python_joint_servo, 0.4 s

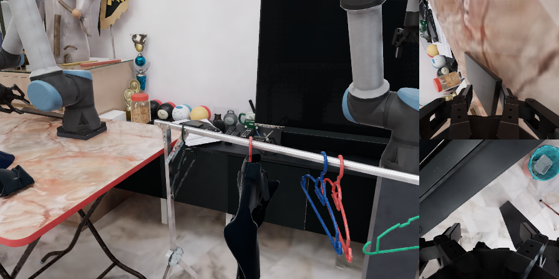R joints -204 -116 117 -90 -90 17, 330 -598 1052, -2 1 -100, -65 -76 0, 85. L joints -90 -76 130 -116 -131 231, 30 930 807, 66 -37 -66, -48 48 -74, 40. Camera -1228 -404 1229, 89 32 -33, 34 -94 0
right.servo_j([-3.554, -2.016, 2.038, -1.569, -1.570, 0.304])
right.gripper.move(0.085)
left.servo_j([-1.574, -1.318, 2.275, -2.020, -2.293, 4.024])
left.gripper.move(0.040)

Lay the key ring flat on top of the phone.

left.servo_j([-1.537, -1.207, 2.234, -2.054, -2.277, 4.074])
